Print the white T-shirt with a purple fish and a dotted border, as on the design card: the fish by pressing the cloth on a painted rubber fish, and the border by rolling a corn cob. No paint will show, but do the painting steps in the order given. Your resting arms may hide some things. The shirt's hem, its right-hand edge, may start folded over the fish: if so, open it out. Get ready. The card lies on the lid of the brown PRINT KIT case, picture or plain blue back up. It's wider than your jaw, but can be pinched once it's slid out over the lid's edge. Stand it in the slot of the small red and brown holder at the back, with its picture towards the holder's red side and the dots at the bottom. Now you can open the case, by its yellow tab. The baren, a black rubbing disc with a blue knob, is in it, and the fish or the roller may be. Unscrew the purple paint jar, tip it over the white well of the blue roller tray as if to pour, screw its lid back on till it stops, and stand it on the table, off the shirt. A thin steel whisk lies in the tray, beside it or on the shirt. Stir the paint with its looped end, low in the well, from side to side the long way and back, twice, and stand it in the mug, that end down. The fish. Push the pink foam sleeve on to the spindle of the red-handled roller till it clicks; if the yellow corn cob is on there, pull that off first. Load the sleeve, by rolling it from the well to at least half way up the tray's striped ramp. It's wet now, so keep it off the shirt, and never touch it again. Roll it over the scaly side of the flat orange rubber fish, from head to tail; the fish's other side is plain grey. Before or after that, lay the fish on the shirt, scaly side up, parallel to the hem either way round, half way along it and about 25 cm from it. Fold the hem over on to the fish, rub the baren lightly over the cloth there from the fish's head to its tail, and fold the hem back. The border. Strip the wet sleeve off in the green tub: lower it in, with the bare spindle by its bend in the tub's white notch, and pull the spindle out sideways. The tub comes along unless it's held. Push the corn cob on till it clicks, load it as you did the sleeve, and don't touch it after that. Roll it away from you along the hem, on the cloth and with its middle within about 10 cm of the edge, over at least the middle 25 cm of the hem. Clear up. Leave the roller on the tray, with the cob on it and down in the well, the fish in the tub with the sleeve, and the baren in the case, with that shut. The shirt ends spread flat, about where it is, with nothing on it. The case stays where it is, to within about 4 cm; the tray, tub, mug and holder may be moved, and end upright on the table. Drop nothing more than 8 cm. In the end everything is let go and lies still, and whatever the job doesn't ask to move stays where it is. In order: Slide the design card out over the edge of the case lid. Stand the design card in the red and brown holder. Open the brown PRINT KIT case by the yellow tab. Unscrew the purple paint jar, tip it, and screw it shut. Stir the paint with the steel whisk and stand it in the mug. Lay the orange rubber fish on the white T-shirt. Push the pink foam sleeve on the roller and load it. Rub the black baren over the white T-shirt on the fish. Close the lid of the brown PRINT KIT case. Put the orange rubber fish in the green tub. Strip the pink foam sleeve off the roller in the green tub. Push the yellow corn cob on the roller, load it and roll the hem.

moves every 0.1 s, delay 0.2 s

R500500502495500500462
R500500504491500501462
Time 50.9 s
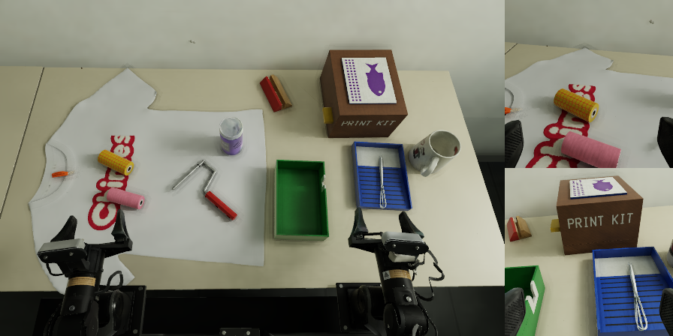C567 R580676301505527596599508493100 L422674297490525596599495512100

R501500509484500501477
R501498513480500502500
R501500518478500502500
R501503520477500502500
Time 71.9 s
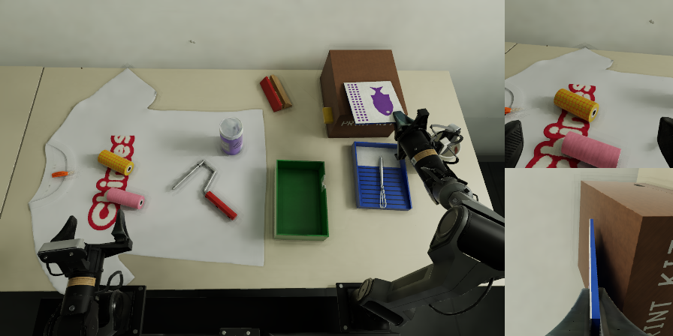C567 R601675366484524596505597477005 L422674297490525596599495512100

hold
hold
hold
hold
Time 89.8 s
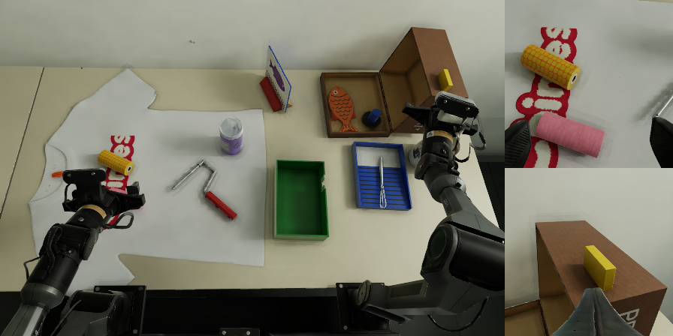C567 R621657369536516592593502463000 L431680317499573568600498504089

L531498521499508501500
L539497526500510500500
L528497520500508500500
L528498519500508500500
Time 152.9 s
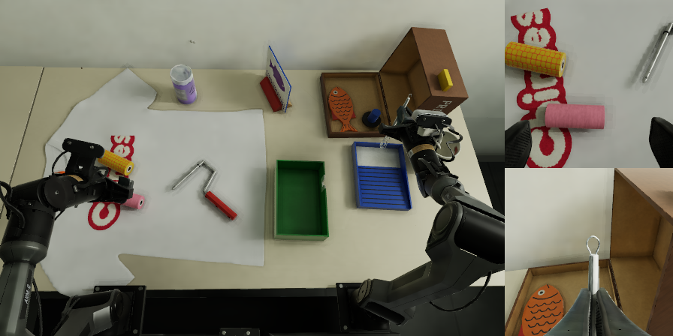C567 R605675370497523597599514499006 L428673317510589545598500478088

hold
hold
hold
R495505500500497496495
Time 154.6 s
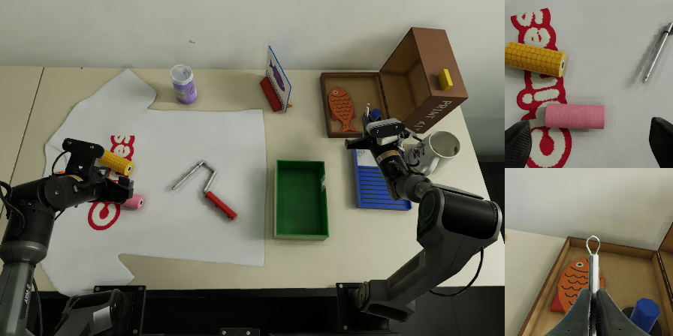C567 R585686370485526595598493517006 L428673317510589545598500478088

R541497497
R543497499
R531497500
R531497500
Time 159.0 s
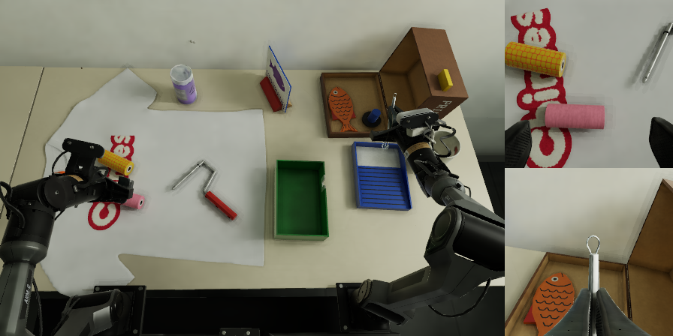C567 R598670369489526596599493513006 L428673317510589545598500478088

R533459497507521502495
R540470496506520502495
R539480495505517501495
R542486494505516501495
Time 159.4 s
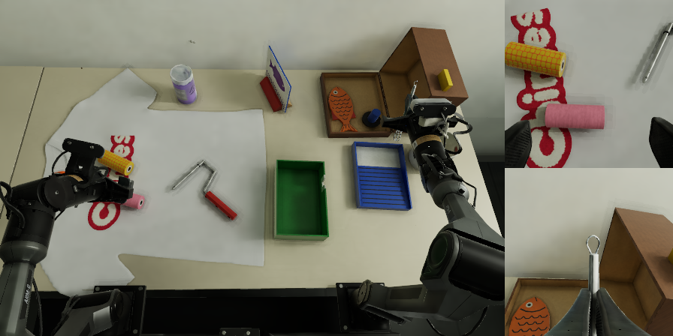C567 R606659368509520597600495492006 L428673317510589545598500478088

R544487494506516501495
R547488494506516501495
R533491497505511501495
R533492497505511501495
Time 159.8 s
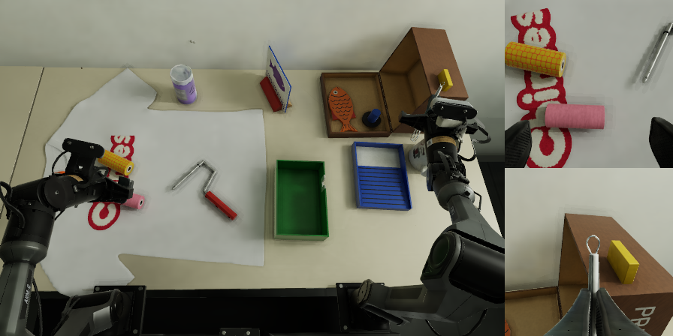C567 R620657366526517595597496474006 L428673317510589545598500478088

R534492497505511500495
R538491496505512500495
R532491497505511500495
R527491498505509500495
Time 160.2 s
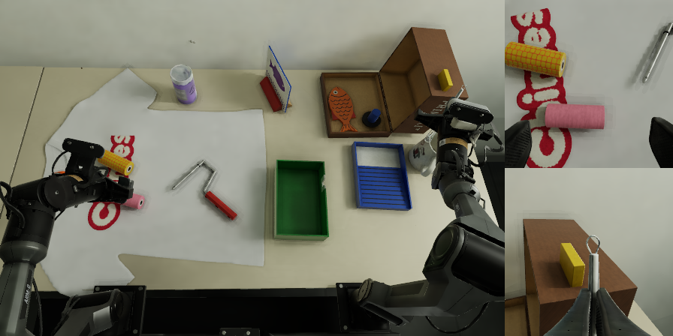C567 R631657364537515592593498462006 L428673317510589545598500478088

R522491499504508500495
R520491499504506500495
R517492499503505500495
R514492500503504500495
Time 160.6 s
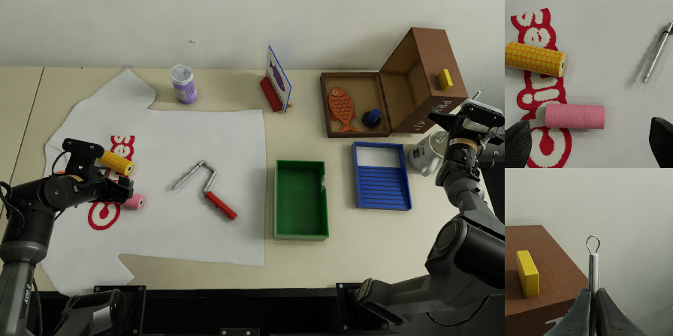C567 R638656363546512588589499454006 L428673317510589545598500478088

R512492500503504500495
R511492501503504500495
R511492500503504500495
R511492500503504500495
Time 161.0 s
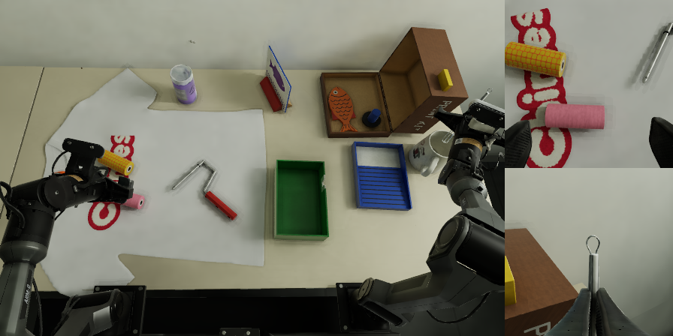C567 R642656363549512586587500450006 L428673317510589545598500478088

R508492501503502500495
R505492502
R503492502
R502492502
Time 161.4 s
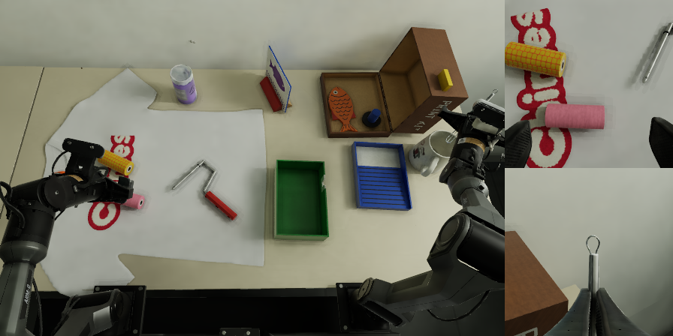C567 R645656362552511585585501448006 L428673317510589545598500478088

R501493502
R501494502
R500496501
hold
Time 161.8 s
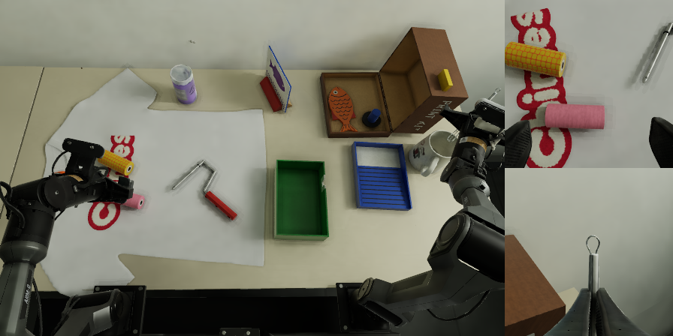C567 R645655363552510585585501448006 L428673317510589545598500478088

hold
hold
R496508495
R493517489
R493532490
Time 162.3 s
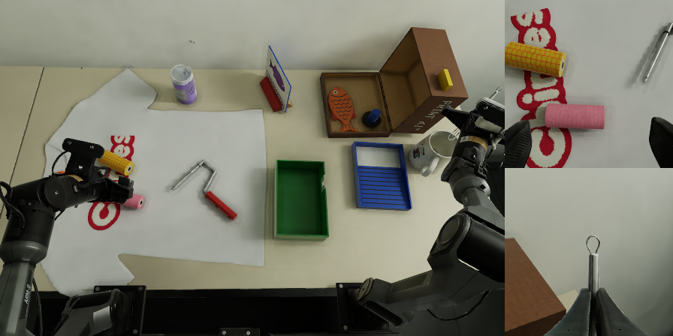C567 R645655362552509585585502448006 L428673317510589545598500478088

R495542493
R497533497
R498533498
R498531499
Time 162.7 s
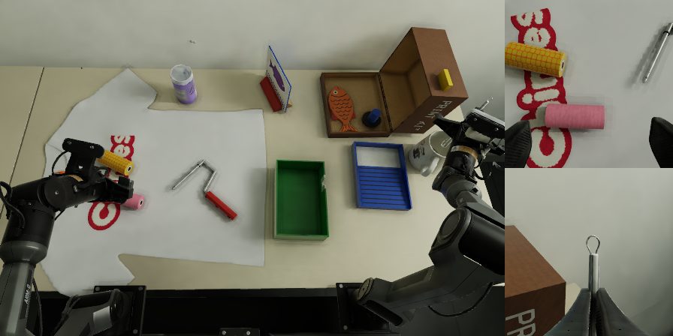C567 R644664360552509585585502448006 L428673317510589545598500478088

R498532498
R497530498
R497525498
R498520498
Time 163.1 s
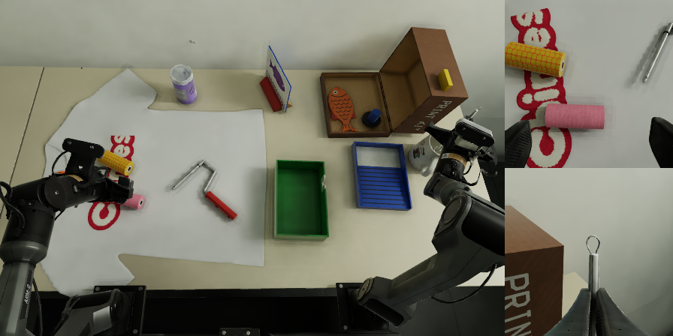C567 R644673361552508585585502448006 L428673317510589545598500478088

R497516498
R497514498
R497514498
R497515498
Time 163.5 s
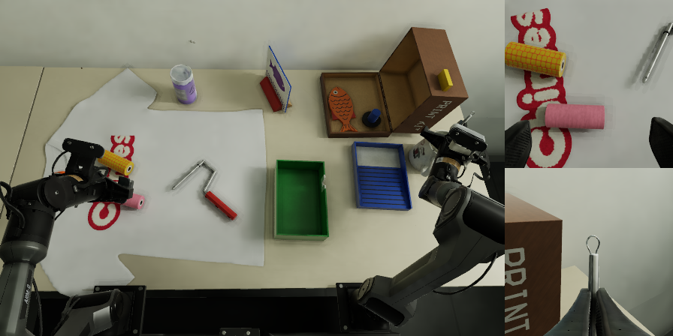C567 R644677361551508585586502448006 L428673317510589545598500478088

R497515497
R497515497
R497512497
R497510498
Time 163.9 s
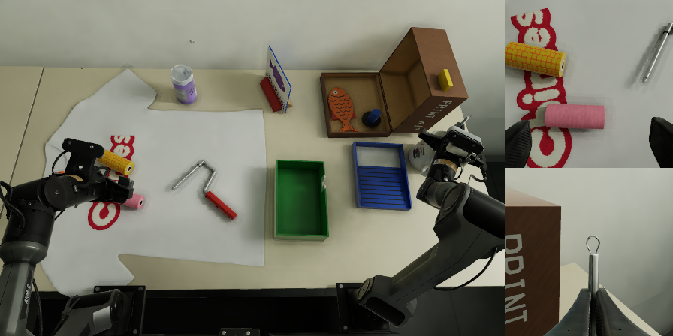C567 R644680361551508585586502448006 L428673317510589545598500478088

R497507498
R497506498
R497506498
R497506498
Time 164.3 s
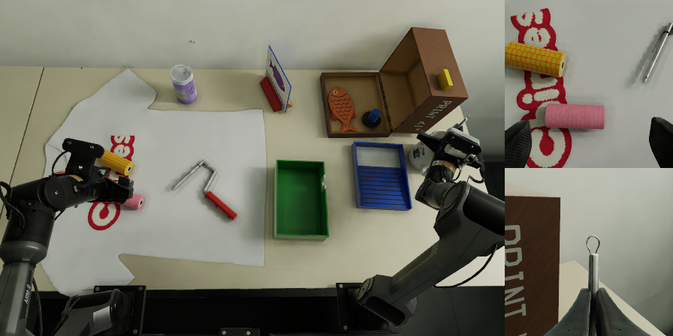C567 R644681361552508585585503448006 L428673317510589545598500478088

R497505498
R498504498
R499502499
hold
hold
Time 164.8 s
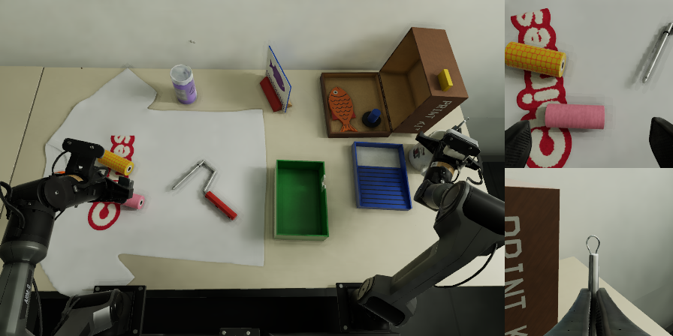C567 R643682360552509585585502448006 L428673317510589545598500478088

hold
hold
R500500500500500499539
R500500500500500499539
R500500500500500500528
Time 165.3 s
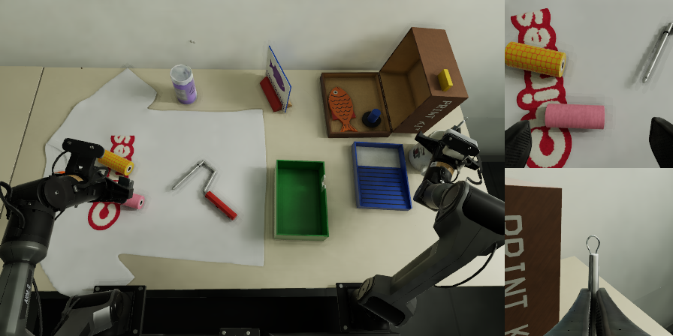C567 R643682360552509585585502448015 L428673317510589545598500478088

R500501500500500500507
hold
hold
hold
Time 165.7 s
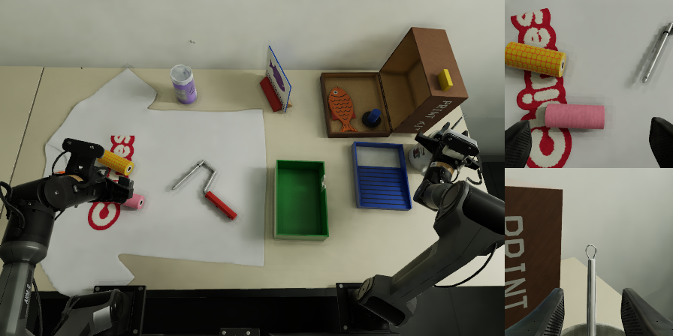C567 R643682360552509585585501448043 L428673317510589545598500478088

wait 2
R493496489
R486492477
R479487469
R476482467
R479483472
R473488479499498501500
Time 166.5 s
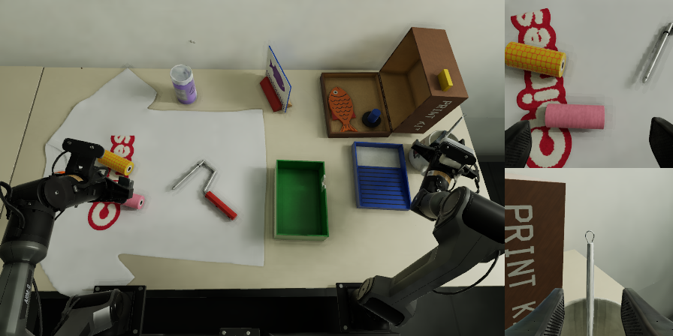C567 R638681351552511585585502448043 L428673317510589545598500478088

R466493485496495504500
R461497487493493505500
R458503489491491506500
R457505491491490506500
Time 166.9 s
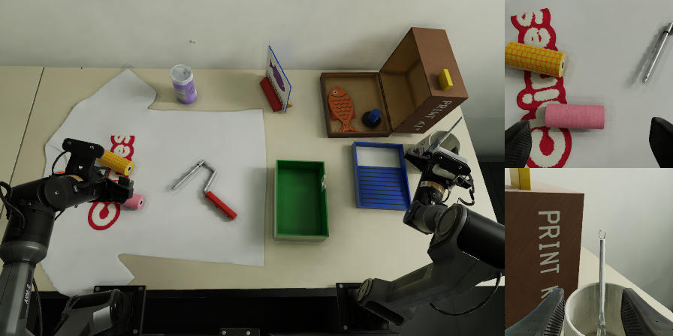C567 R627678345548514587587502452043 L428673317510589545598500478088

R456506493491489507500
R469505495493492505500
R468505495493492504500
R463505495492490504500
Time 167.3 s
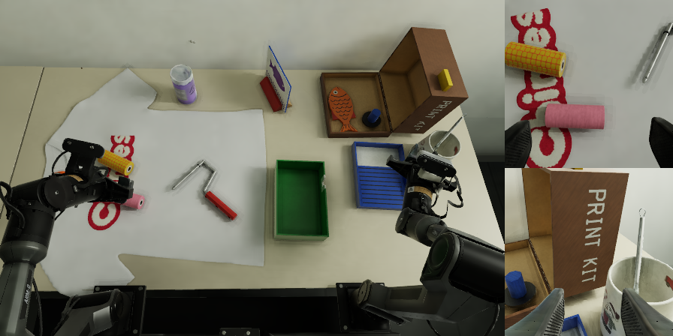C567 R614680342537525589592504461043 L428673317510589545598500478088

R456506494491488504500
R470505494494491504500
R470505494493491503500
R465505493493489503500
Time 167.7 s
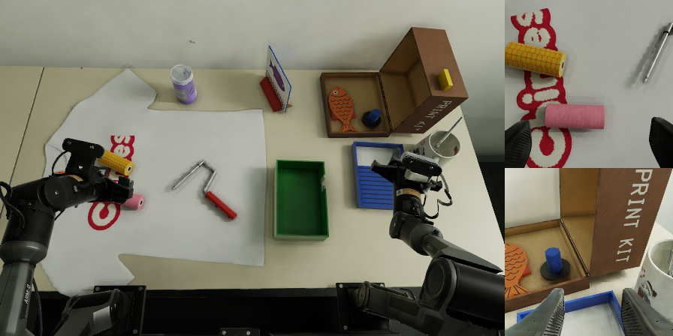C567 R602681340526533591596504471043 L428673317510589545598500478088

R458506493492487503500
R455507492491486503500
R455507492490485502500
R458506492490486502500
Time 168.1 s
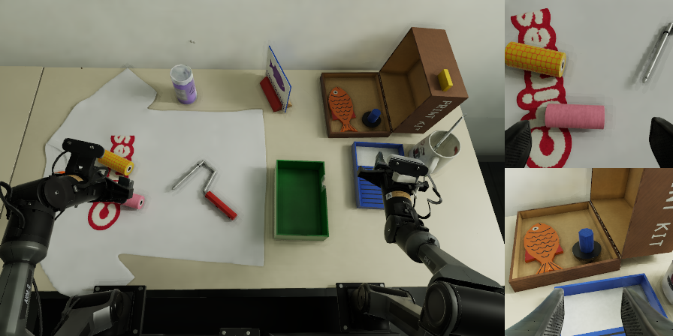C567 R590683338514541590598506482043 L428673317510589545598500478088

R458506493490486501500
R457504494490485501500
R462501496492487500500
R462500496492487500500
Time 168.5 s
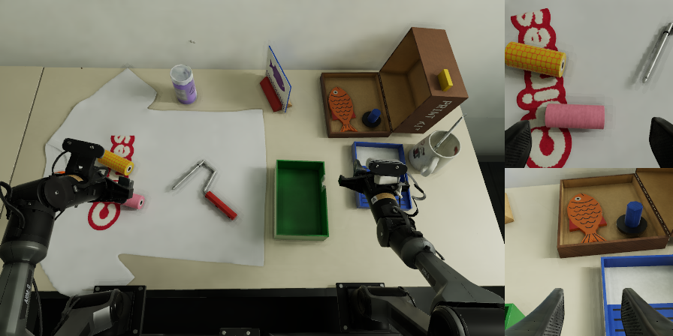C567 R576687335498552585600507498043 L428673317510589545598500478088

R459500495491486499500
R464499496492488499500
R463500496491487499500
R461500495491487498500
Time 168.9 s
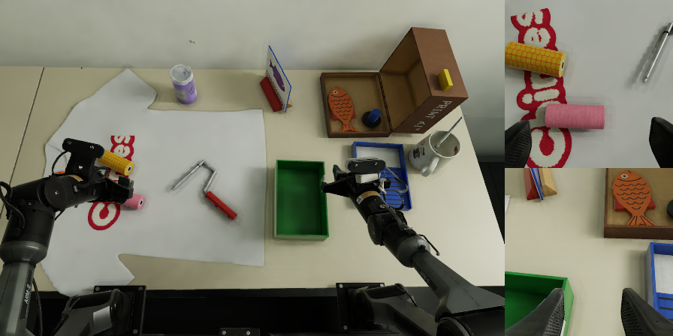C567 R563689333485561578599507513043 L428673317510589545598500478088

R466501496491488498500
R464504495490488497500
R461505494489487496500
R465504495490489496500
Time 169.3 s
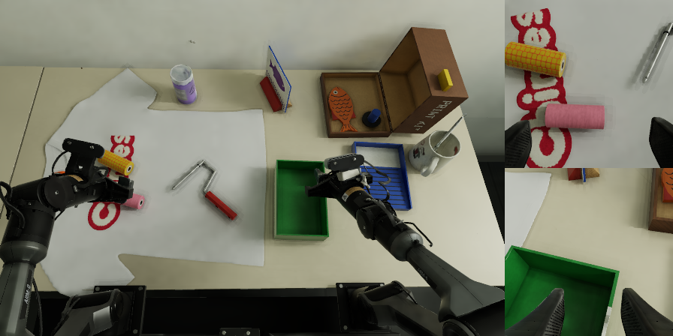C567 R551689331476568569596507526043 L428673317510589545598500478088

R465504495490488495500
R463505494489488494500
R465504495490488494500
R464504494490489494500
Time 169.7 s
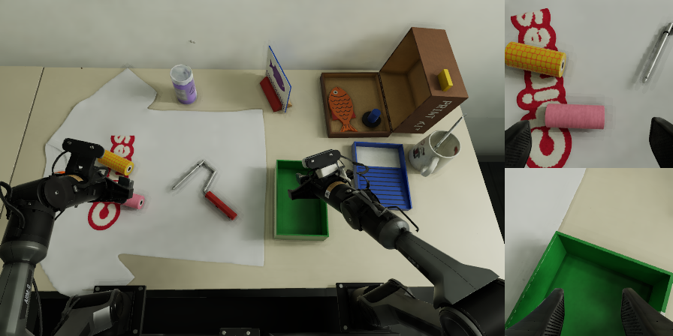C567 R538691329470577557592507539043 L428673317510589545598500478088

R462505493490489494500
R463505493490490494500
R462505493490490493500
R460504493490490492500
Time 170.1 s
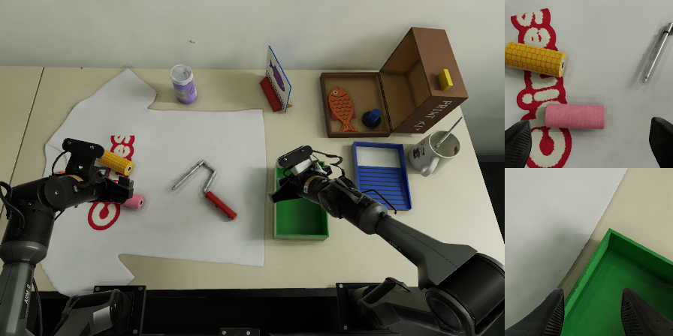C567 R526693327469584544586506550043 L428673317510589545598500478088

R459504493490490492500
R459504493491491492500
R459505492492491492500
R459505492492491491500
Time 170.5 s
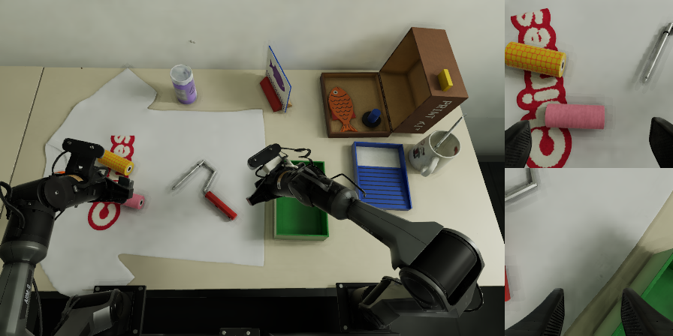C567 R511696324471590532580504560043 L428673317510589545598500478088

R473503495494495493500
R473502495495495493500
R470503494495495493500
R467502495495494493500
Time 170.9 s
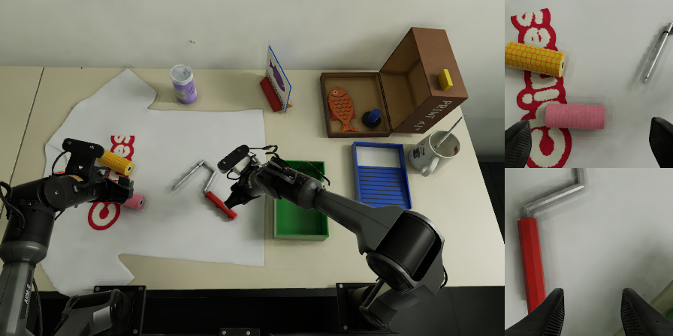C567 R499698322476594522575504566043 L428673317510589545598500478088

R473502495496495494500
R479501497497496495500
R483500497498497495500
R485499498499498496500
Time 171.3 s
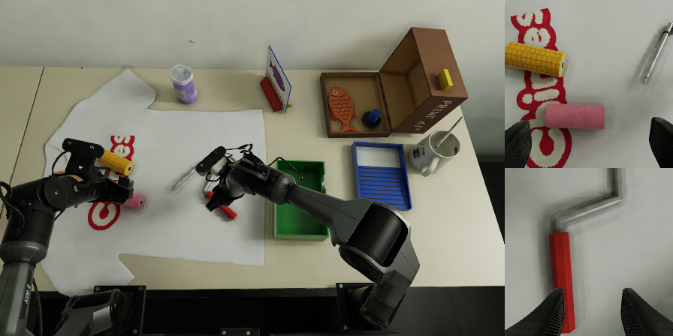C567 R489700320480597516570503571043 L428673317510589545598500478088

R488499498499498497500
R491498499499499497500
R493498501500499497500
R493498500500499497500
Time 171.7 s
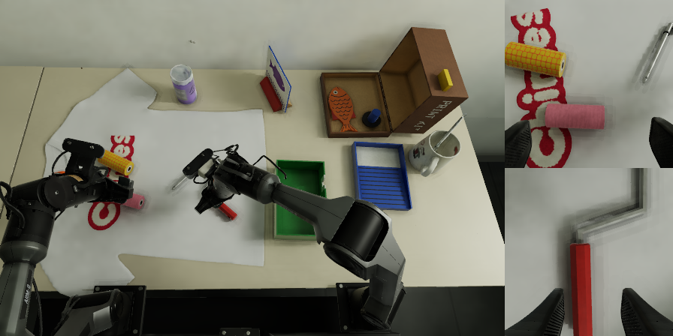C567 R484701319482597514568502573043 L428673317510589545598500478088

R494498500
R494498501500499497500
R497497501
R500496502
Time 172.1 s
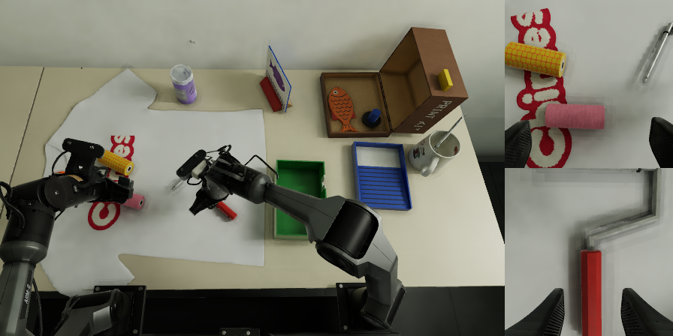C567 R481701318483598513567502574043 L428673317510589545598500478088

R502496502
R502496503
R502497503
R502497503
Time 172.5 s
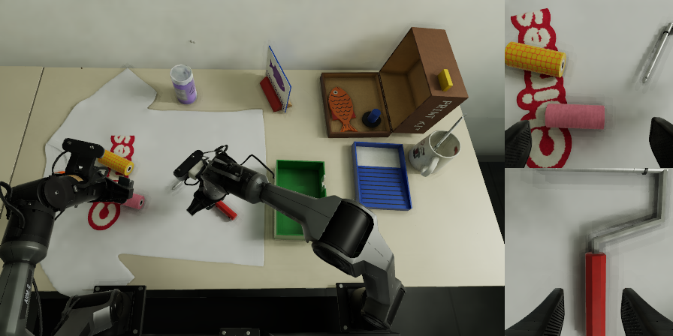C567 R480701318484598512567502574043 L428673317510589545598500478088

R502497502
R501498501
hold
hold
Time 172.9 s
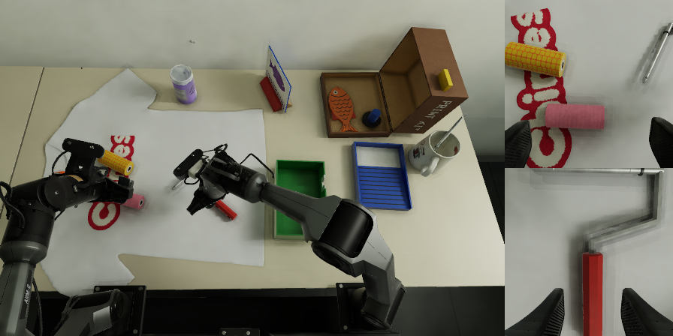C567 R480701318485598513567500574043 L428673317510589545598500478088

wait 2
R506500494
R513500489
R520500483
R521499482
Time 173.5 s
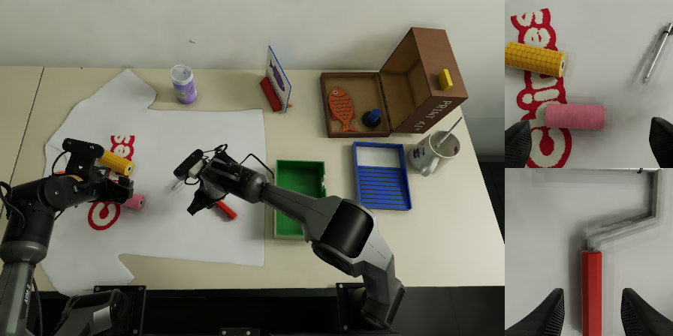C567 R482701317486598513567500574043 L428673317510589545598500478088

R519498484
R514498488
R511498490
R509498491
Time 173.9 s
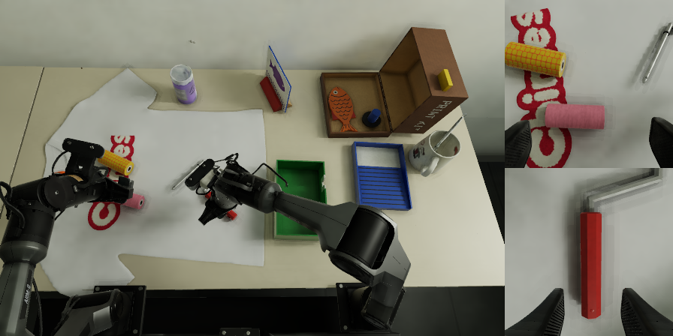C567 R489701311486598512567500574043 L428673317510589545598500478088

R508498492501499501500
R507498493
R507499494
R507499494
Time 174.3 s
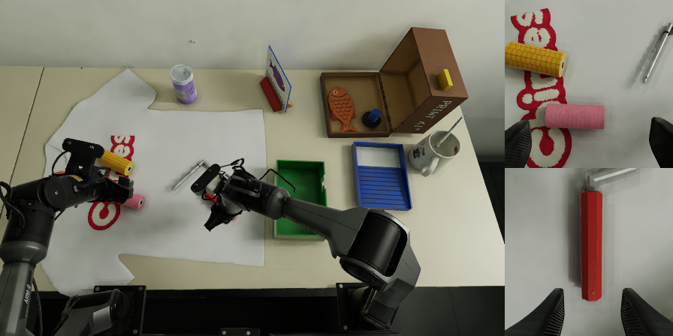C567 R492701308486598513567500574043 L428673317510589545598500478088

R507499494
R505498496
R503498498
hold
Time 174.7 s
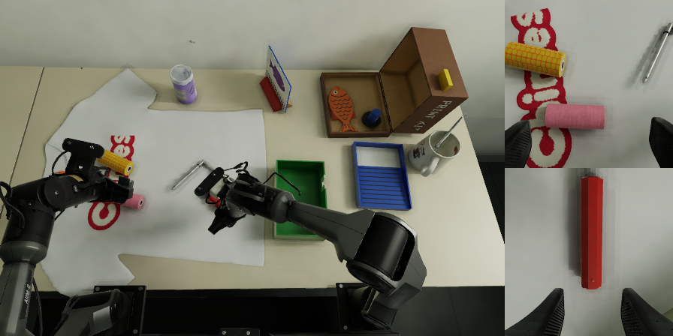C567 R494701307486598513567500575043 L428673317510589545598500478088

hold
hold
R499511501
R497521503
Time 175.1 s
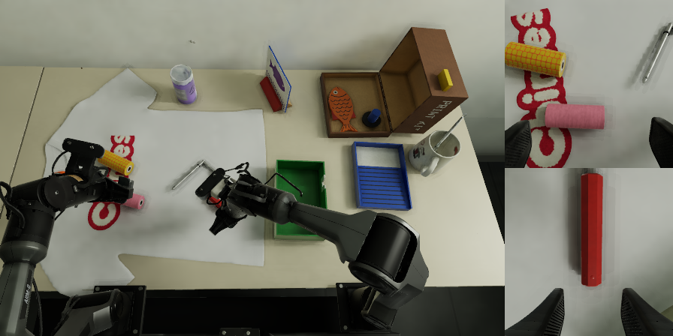C567 R494701307486598513567500575043 L428673317510589545598500478088

R497523503
R498525503
R499523503
R498521503
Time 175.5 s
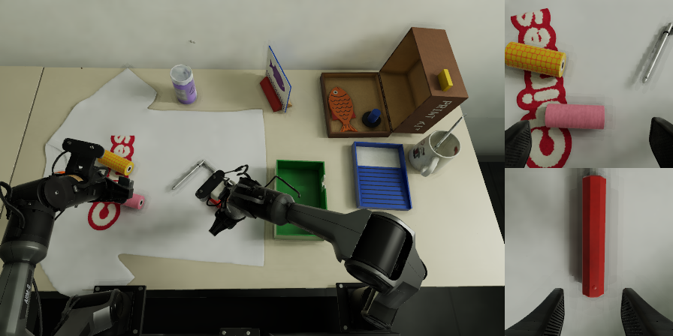C567 R493706307484598514566500575043 L428673317510589545598500478088

R499517502
R500515502
R501513502
R501514502
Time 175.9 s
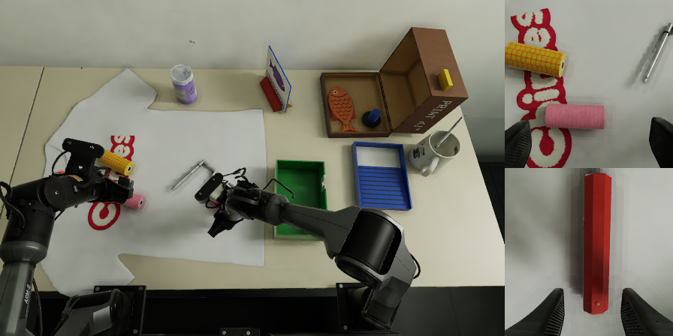C567 R492710308484598514566500575043 L428673317510589545598500478088

R501514502
R502514502
R502512501
R503509501
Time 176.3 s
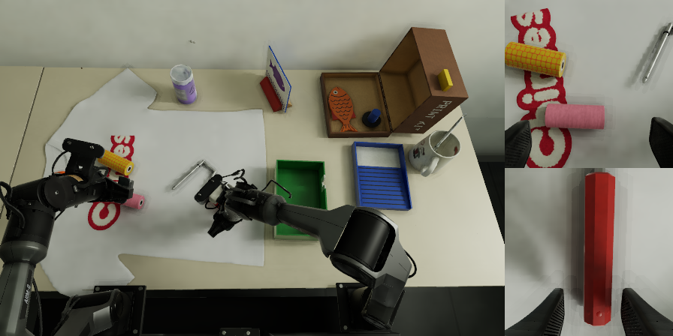C567 R491713308484598514566500575043 L428673317510589545598500478088

R503507501
R503505501
R503505501
R503505501
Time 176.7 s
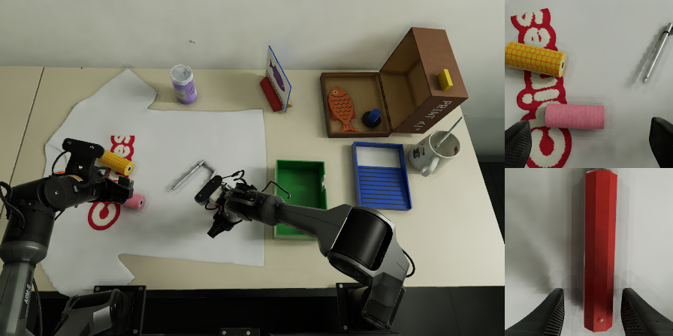C567 R491715308484598514566500575043 L428673317510589545598500478088

R503505501
R502503501
hold
hold
R500500500500500501464
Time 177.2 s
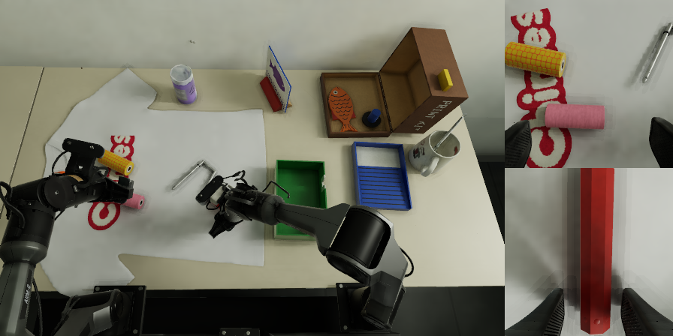C567 R492716308485598513566500575043 L428673317510589545598500478088

R500500500500500501464
R499500500500500501479
R499499500499500500488
R499499500499500500488
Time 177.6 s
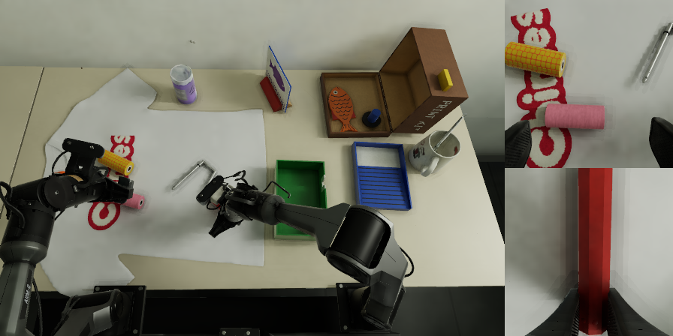C567 R492716308485598514566500575020 L428673317510589545598500478088

R500499500500500500488
hold
hold
hold
